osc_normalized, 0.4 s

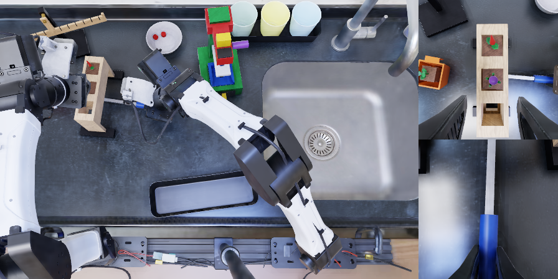R 363 155 31, 12 46 -88, 99 -15 5, 16. L 358 294 177, 48 -7 -88, -11 -99 2, 48. Camera 60 0 885, 24 0 -97, 1 -100 0

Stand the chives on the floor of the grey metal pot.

[-0.003, -0.003, 0.002, -0.003, 0.007, 0.000, 1.00, 0.000, -0.003, -0.025, 0.007, 0.010, -0.001, -0.02]
